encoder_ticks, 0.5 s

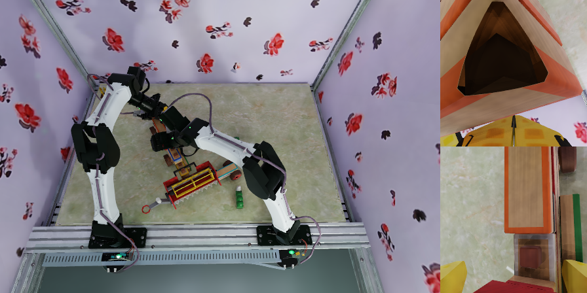R joints 51 120 103 -35 -8 32, 325 140 133, 26 56 -79, 44 -80 -42, 75. L joints -8 128 121 -75 40 -84, 442 138 145, 1 -65 -76, 96 -21 19, 0. Camera -121 -44 912, 48 -3 -88, -2 -100 2
2630,3418,3215,1652,1954,2410,75,1962,3507,3421,1195,2506,1094,0

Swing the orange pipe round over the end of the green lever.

2630,3418,3215,1652,1954,2410,75,1988,3477,3412,1139,2505,1129,0
